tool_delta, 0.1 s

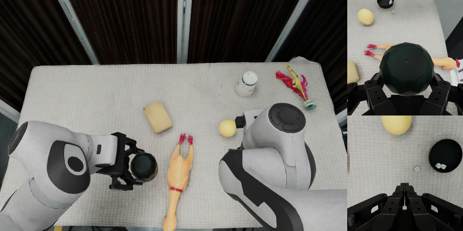R 217 772 190, 1 100 1, 100 -1 8, 1. L -95 713 148, 61 79 -1, -1 0 -100, 69. Camera 886, 0 92 40, 100 0 0

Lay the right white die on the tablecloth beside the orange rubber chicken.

R503502504500499497526 L500500500500500500460
